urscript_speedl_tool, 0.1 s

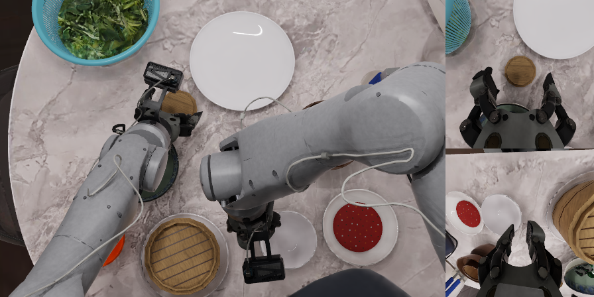R 67 1064 70, 19 92 -33, -98 16 -12, 25. L -99 1095 335, 20 75 63, 95 0 -30, 96. Camera 1153, 0 98 22, 100 0 0

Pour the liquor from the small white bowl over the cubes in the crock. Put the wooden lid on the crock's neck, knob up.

speedl(in_tool([-0.007, -0.005, -0.002, -0.01, -0.01, 0.02]), a=5) # right
rq_move(203) # right
speedl(in_tool([0.000, 0.000, 0.000, 0.00, 0.00, 0.00]), a=5) # left
rq_move(50) # left
